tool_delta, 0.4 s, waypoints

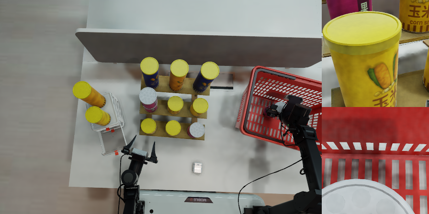R 584 971 173, 16 82 54, 96 0 -28, 67. L -80 933 18, 29 19 94, 96 0 -29, 87. Camera 1079, -1 98 19, 100 1 0

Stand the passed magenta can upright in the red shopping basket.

R502501502500501500459 L500500503500500500501
